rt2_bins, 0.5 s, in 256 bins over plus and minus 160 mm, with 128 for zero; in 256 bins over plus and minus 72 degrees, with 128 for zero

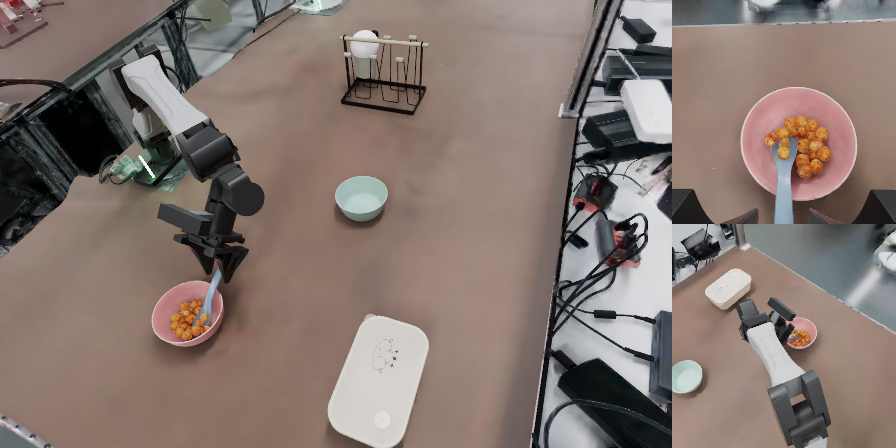R 414 -297 80, -8 -73 -68, -100 9 2, 43. Camera 878 -592 733, -35 56 -76, 91 41 -11

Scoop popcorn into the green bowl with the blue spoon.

0 127 127 127 128 128 128 111
